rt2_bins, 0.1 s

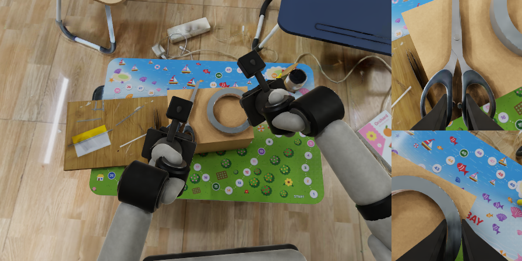R 605 -81 125, 48 23 -85, 45 -89 1, 16. L 525 93 121, 54 -20 -82, -40 -92 -4, 20. Base. Camera 343 65 732, 30 -2 -95, -8 -100 0

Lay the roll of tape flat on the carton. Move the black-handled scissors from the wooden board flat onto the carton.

0 128 128 126 128 128 128 255 128 127 126 128 128 128 255 128 128 128
